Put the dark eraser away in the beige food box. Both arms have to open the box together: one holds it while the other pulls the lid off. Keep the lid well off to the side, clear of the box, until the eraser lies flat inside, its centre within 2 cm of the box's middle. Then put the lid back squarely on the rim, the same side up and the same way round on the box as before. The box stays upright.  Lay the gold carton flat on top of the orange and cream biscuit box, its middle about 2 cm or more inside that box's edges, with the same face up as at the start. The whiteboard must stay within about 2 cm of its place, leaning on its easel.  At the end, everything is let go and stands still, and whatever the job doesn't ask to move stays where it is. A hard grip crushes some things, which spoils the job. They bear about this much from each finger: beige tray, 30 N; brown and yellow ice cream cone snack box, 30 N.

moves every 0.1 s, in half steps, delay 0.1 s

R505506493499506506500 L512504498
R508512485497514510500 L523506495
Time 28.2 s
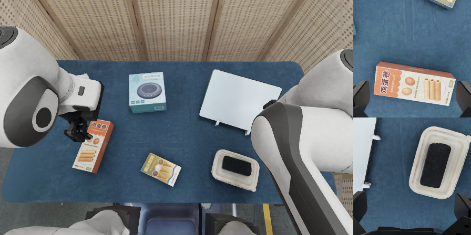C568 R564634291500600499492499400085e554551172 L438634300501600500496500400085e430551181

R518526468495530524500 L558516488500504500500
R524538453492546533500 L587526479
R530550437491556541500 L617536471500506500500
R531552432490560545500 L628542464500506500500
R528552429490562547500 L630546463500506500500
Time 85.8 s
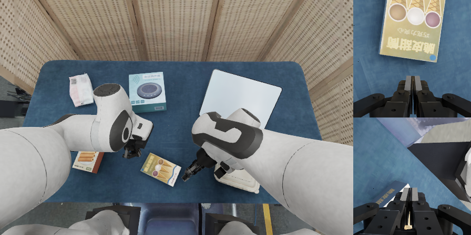C568 R508685265447571454442430459002e555544223 L463686287508595469473472408001e437543224

R500504502 L499498496
L499498496
L499498496
R502494498 L499498496
R500494498 L499498496
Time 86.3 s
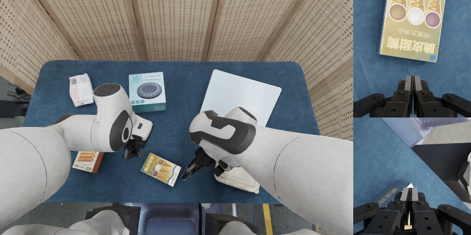C568 R508686266448571453442430459002e553544226 L463686287508595469473472408001e437543224

R500494498 L499498496
R498494498 L499498496
R498496500 L500496498
R498496500 L500496498
R498496500 L500496500
R498496500
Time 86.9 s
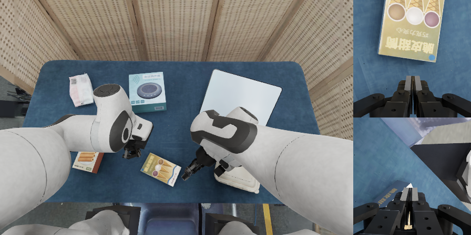C568 R508686265447571453442429459002e554544226 L463686287508595469473472408001e437543224

R498496500
R500496500
R500496498
hold
hold
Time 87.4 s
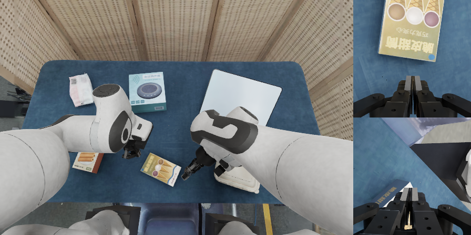C568 R508686266447571453442429459002e554544226 L463685287508595470473473408001e437543223

hold
R503502496
R503502496
R503520496 L502520500
R501540496 L502538500
R500570498 L502570502
R502600502501502496498 L503600504
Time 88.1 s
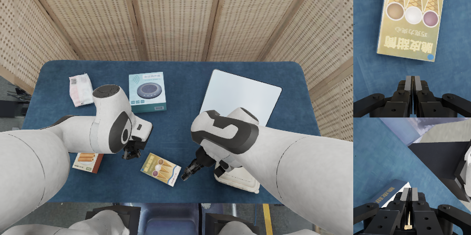C568 R508686265445570454443429459002e553545227 L463686286508595470474473407001e437543225

R506614503 L507612505
R508616503499496494498 L510612503
R505596507499494494498 L514594504
R500576514499494494498 L513572508
R498554518501496496498 L517548512
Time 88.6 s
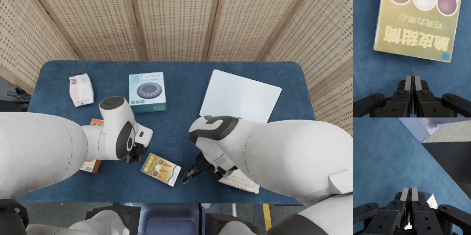C568 R509699263445570454442428461002e547549238 L461701285506595470475472407001e439545238

R495536520 L518528515
R496526518 L518518515
R494522515 L519516513
R492522515 L521516511
R492522515 L521516509
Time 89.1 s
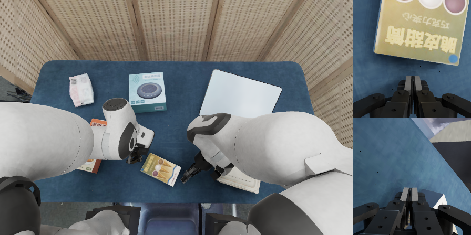C568 R508702264445570454442428461002e544551242 L462703285506595469474472408001e440546243

R485522518 L527516506
R479522521 L534516502
R475524523 L540516499
R473524523501498494498 L541516497
R480526517501498494498 L534516501
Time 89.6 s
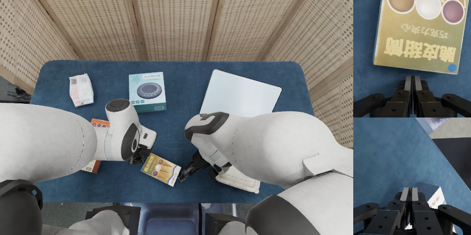C568 R505702266444569454443428460002e544551242 L465703284506595469473472408001e441546242

R486528514499498494498 L524516503
R492526513499500492498 L518516504
R492526513499500494498 L518516504
R492526513499500494498 L518516504
R492526513499500494498 L518516504
R492524513499500494498 L516516504
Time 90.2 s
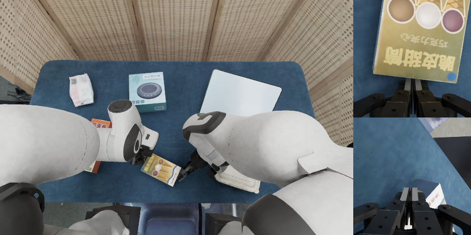C568 R504702266445569454444428459002e543551243 L466703284507595470473473408001e441546242

R492520513501500494498 L516514502
R492516513 L514514502
R492510513 L514510500
R492506513 L514510500
R492504513 L514508500
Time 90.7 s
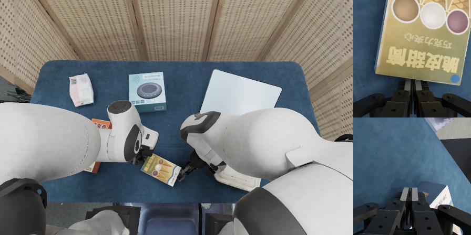C568 R504705266447570453443429459002e541553245 L467704285507595470475473407001e441547243

R492504513 L514508500
R492504513 L514508500
R492504513 L514508500
R492504513 L514508500
R492504513 L514508500
R492504513 L514508500
R492504513 L514508500
R492504513 L514508500
R492494513 L514498500
R492484515 L516488498
R490456515 L516462498
R490430515 L516434498
R490400513 L515406496
R490372513 L511382491
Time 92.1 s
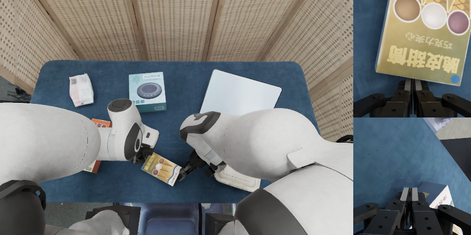C568 R505703267448571453440430460002e543551242 L468701286508595470474473407001e441546239

R476360513503500504498 L495378489
R464358513503502506498 L480384487
R430384523503502506498 L444416493
R403412532503500506498 L415444499497504506499
R382440539503498504498 L393472504495504505499
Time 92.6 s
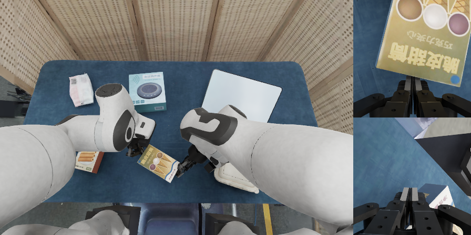C568 R500687269448572454440431460002e548546231 L464685290510596472474476406001e437543226

R365460545 L376486510494504503499
R360474550 L369492515492504503499
R361484558 L370492519492504503499
R367494563 L372494521492506503499
R370498567 L374496524492506503499
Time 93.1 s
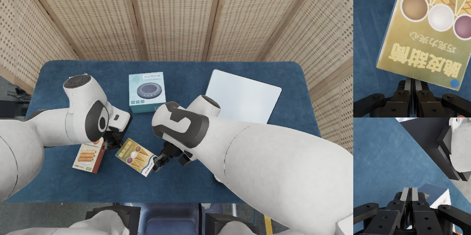C568 R477682274448571452442430459002e542548233 L441683297509596474475477406001e434543226

R370500569 L374498524490506501499
R369498571 L372498521490506501499
R369496573 L372500521488506502499
R369494573504504503498 L370500519488506502499
R371494576504506503498 L370498519488504502499
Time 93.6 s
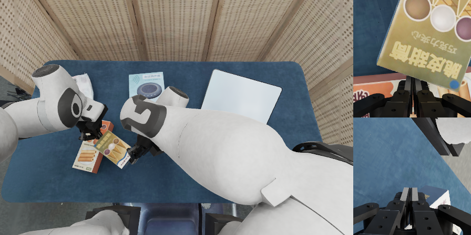C568 R456683281449571451442430459002e532553240 L422683304509596475475478406001e430544233

R373494578504506503498 L368498519488504502499
R379496577504506503498 L375502514488504502499
R385498576504504501498 L380504510488506502499
R416516568504504501498 L409520500488506500499
R444530559506504501498e472546543 L435534489488506500499
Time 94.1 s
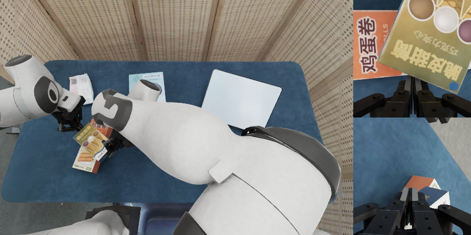C568 R434684287448570451442429460002e522561247 L401684313509596475475477406001e425546243

R473534551506504501498e485536536 L463538477488506500499
R490528547506506501498 L479538473490504501499
R500508546506504503498 L486522470492504501499
R502490549506504503498 L488506470492504501499
R504482547507504505498 L490496470494504501499
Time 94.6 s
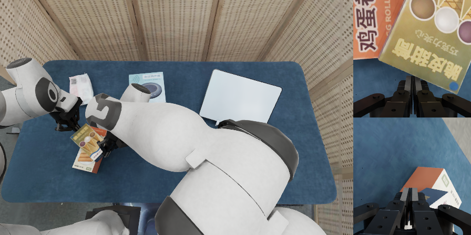C568 R428692288449570451441429461002e517567252 L396691314508596472475475407001e422550251

R504482547508504503498 L490494470494504501499
R504484547508504503498 L490494470494504501499
R504484547508504503498 L490494470494504501499
R504484547508504503498 L490494470494504501499
R504484547508504503498 L492494471494504501499
R504484543508504503498 L495494473
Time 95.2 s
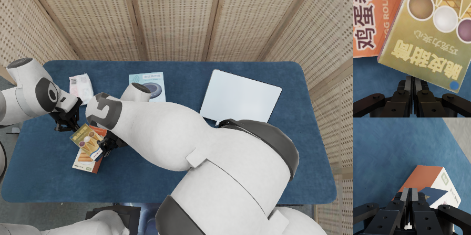C568 R429692289448570451441429461002e517568252 L395691314507596472474475407001e422550251

R501486536508502503498 L499494476
R500486532508502503498 L501494476
R498486530506502503498 L503494478
R498486530506500503498 L505494478
R498486528506500503498 L505494478
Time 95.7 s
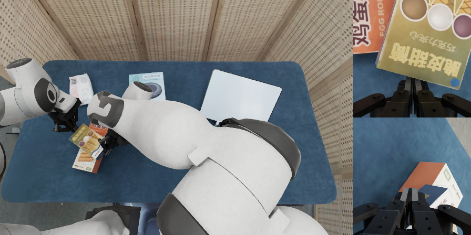C568 R429692291448570452441430461002e518568252 L394691313507595471473474407001e422550251

R498486528506500503498 L505494480
R498486528506500503498 L505494480
R498486528506500503498 L505494480
R498486528506500503498 L505494480
R498486528506500503498 L505494480
R498486528506500503498 L505494480
R498486528506500503498 L505494480
R507486525506500503498 L496494483
R515486520506500503498 L489494489
R526486516506500503498 L477494493
R537486509506500503498 L468494500
R546486500506500503498 L459494509
R554486491506500503498 L451496518
R561478482 L444490527
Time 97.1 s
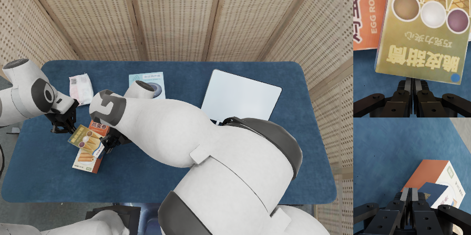C568 R431692292447571453440430461002e519567252 L392691311508595469473472408001e421550251

R566468476 L441484533
R566456474 L439474534
R566446474 L441466535
R557410477 L450426530
R549376480 L460390525
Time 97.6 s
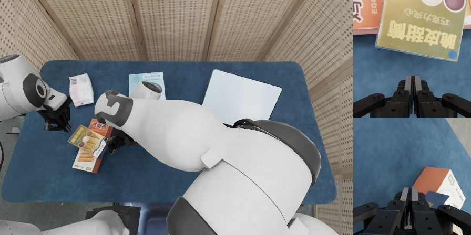C568 R436688291446571454440430461002e523562249 L386688314509594468473472408001e421550251

R543362481502496502540 L467372520504500503540
R543360481500496498540 L474362517506500503540
R549392480501494494540 L476384511505500505540
R555426481499494492540 L477412505505500505540
R555464481499494492540 L479446503505500505540
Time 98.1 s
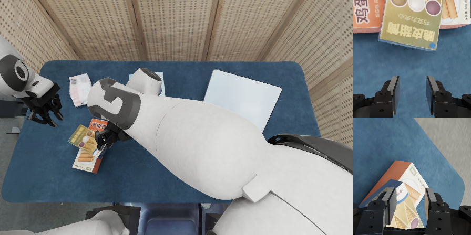C568 R434668291443569456443428460036e529555242 L385671316509594468472471408034e422548245

R555488483497494492540 L479470503503500504540
R554500485497494492530 L479482505503500504533
R552500485497494492518 L477486505503500504520
R550498486499494492505 L477486505503500504508
R548496488499494492500 L477486505
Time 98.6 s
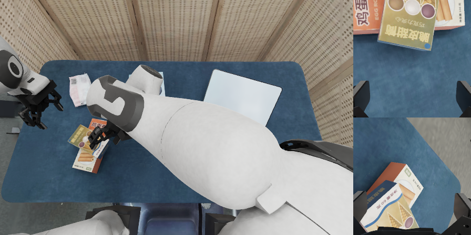C568 R436665290444569455443428460085e531553240 L385667316509594468472472408085e422547242

R542494489499496494500 L481486506
R529490492 L485486508
R517490492 L493490507
R507494495 L497494504
hold
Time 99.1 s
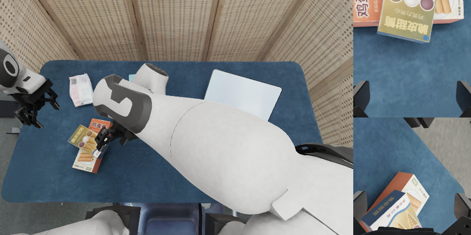C568 R442665289447571454442429460085e533552238 L382666317508595469473472408085e422547242

R496504499
R494506501
R494506501 L502502498
R494506503 L502502498
R494506503 L502502498
R494506503 L502502498
R494506503 L502502498
R494506503 L502502498
R492504503
R492502503
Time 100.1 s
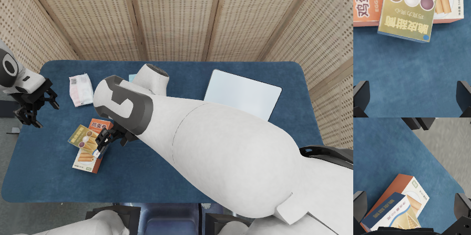C568 R442665288447571453441430460085e533552238 L382665316508595470473473408085e422546242

R491500505
R493498505
R495498505
hold
hold
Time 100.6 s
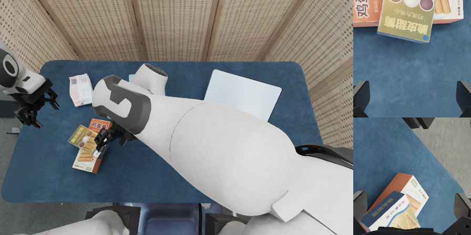C568 R441665288447571453442429459085e533552238 L382666316508595469473473408085e422546242

hold
hold
hold
hold
hold
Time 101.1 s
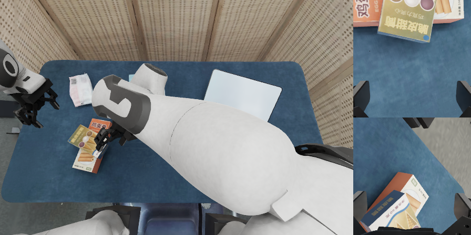C568 R441665288447571453442430459085e533552238 L382666317508595470473473408085e422546242

hold
hold
hold
hold
hold
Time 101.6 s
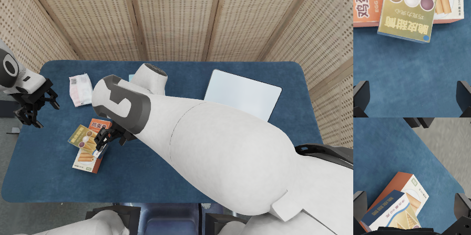C568 R441665289447571454442430459085e533552238 L382665316508595470473473408085e422546242

hold
hold
hold
hold
hold
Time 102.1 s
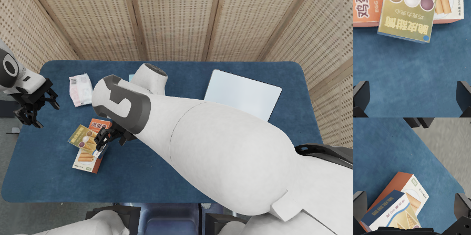C568 R441665289447571454442430459085e533552238 L382665316508595470473473408085e422546242

done
